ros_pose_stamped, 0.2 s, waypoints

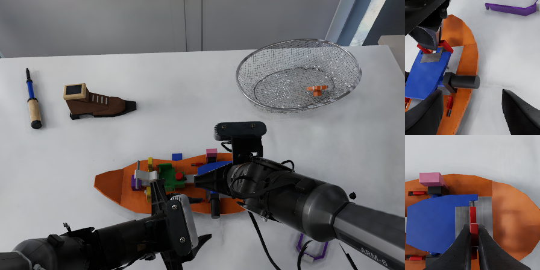R 365 -82 83, 50 2 -86, 2 -100 0, 6. L 288 -6 67, 42 -71 -57, -89 -21 -40, 60. Camera 83 -6 643, 56 -2 -83, -3 -100 0
right_pose: {position: {x: 0.3652, y: -0.0823, z: 0.0831}, orientation: {x: -0.965, y: -0.010, z: -0.261, w: 0.005}}
right_gripper: {position: 0.0065}
left_pose: {position: {x: 0.2884, y: -0.0065, z: 0.0673}, orientation: {x: 0.634, y: -0.618, z: 0.449, w: 0.119}}
left_gripper: {position: 0.0598}

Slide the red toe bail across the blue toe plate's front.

right_pose: {position: {x: 0.3693, y: -0.0823, z: 0.0831}, orientation: {x: -0.965, y: -0.009, z: -0.261, w: 0.005}}
right_gripper: {position: 0.0000}
left_pose: {position: {x: 0.2885, y: -0.0064, z: 0.0673}, orientation: {x: 0.634, y: -0.618, z: 0.449, w: 0.120}}
left_gripper: {position: 0.0602}
